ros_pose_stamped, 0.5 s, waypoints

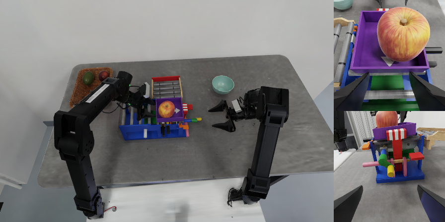R 343 -225 81, 0 98 -18, 99 -2 -11, 86. L 371 55 147, -2 -71 -70, -100 3 0, 61. Camera -134 23 865, 57 -4 -82, -8 -100 -1
right_pose: {position: {x: 0.3426, y: -0.2248, z: 0.0813}, orientation: {x: -0.574, y: -0.511, z: -0.426, w: 0.477}}
right_gripper: {position: 0.0861}
left_pose: {position: {x: 0.3714, y: 0.0549, z: 0.1473}, orientation: {x: 0.642, y: -0.663, z: 0.269, w: 0.277}}
left_gripper: {position: 0.0606}

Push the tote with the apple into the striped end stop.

right_pose: {position: {x: 0.3432, y: -0.2244, z: 0.0820}, orientation: {x: -0.573, y: -0.517, z: -0.423, w: 0.476}}
right_gripper: {position: 0.0862}
left_pose: {position: {x: 0.3700, y: 0.0444, z: 0.1527}, orientation: {x: 0.635, y: -0.661, z: 0.277, w: 0.288}}
left_gripper: {position: 0.0601}
